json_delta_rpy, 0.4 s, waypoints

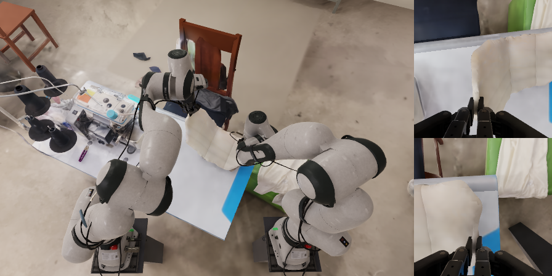R 380 -235 102, 1 -4 -100, -48 -88 3, 9. L 505 56 288, -6 -5 -100, -53 -84 7, 9. Camera -145 -40 1288, 46 1 -89, -1 -100 -2

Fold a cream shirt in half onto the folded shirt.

{"right": {"position": {"x": 9.8, "y": 16.2, "z": -24.2}, "rotation": {"roll": 3.9, "pitch": -0.2, "yaw": -0.4}, "grip": 0.00}, "left": {"position": {"x": 14.4, "y": 2.4, "z": -21.6}, "rotation": {"roll": 0.5, "pitch": -1.6, "yaw": 0.8}, "grip": 0.00}}
